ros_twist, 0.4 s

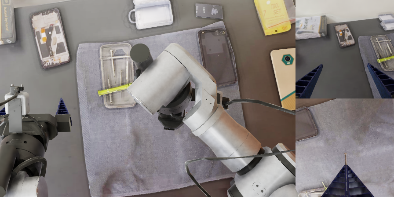R 385 -82 68, -1 -21 -98, -97 25 -4, 4. L 443 229 113, 81 -11 -58, -14 -99 1, 103. Camera 155 20 1117, 25 -4 -97, -15 -99 0

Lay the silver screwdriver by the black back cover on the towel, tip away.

right_twist: {linear: {x: -0.105, y: 0.066, z: -0.002}, angular: {x: 0.04, y: 0.29, z: -1.82}}
right_gripper: {position: 0.000}
left_twist: {linear: {x: 0.000, y: 0.000, z: 0.000}, angular: {x: 0.00, y: 0.00, z: 0.00}}
left_gripper: {position: 0.103}
